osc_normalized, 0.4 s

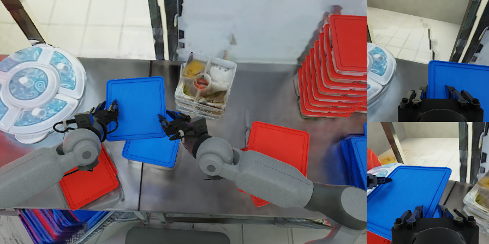R 567 64 301, 62 55 -56, 55 -81 -19, 31. L 600 249 300, 81 3 -59, 15 -98 16, 37. Camera 117 -35 1261, 41 3 -91, 7 -100 0

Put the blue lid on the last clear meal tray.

[0.072, -0.097, -0.026, -0.004, 0.002, -0.053, 0.32, 0.103, -0.104, -0.024, 0.000, -0.008, -0.038, 0.19]
